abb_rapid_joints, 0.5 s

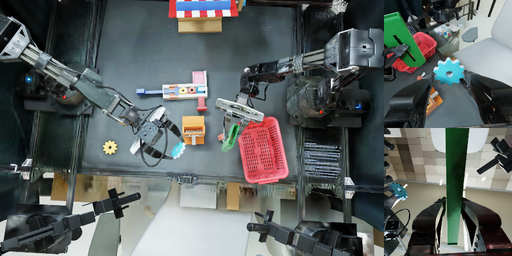R joints -5 4 44 -81 -82 -140, -191 -129 229, -96 27 -1, -27 -96 -2, 17. L joints -27 -7 23 -7 14 12, -232 33 256, -43 -74 -51, -85 53 -5, 52. Camera -311 -21 1048, 18 1 -98, 6 -100 0
T_ROB_R: MoveAbsJ [-4.6,4.0,43.9,-80.9,-82.0,-140.1], vmax, fine, tool0;
T_ROB_R: g_MoveTo 17.2;
T_ROB_L: MoveAbsJ [-27.2,-7.3,23.4,-7.4,14.3,11.7], vmax, fine, tool0;
T_ROB_L: g_MoveTo 51.8;

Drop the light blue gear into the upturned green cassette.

T_ROB_R: g_MoveTo 1.8;
T_ROB_L: MoveAbsJ [-21.1,4.6,6.3,-15.1,-8.8,15.6], vmax, fine, tool0;
T_ROB_L: g_MoveTo 38.8;
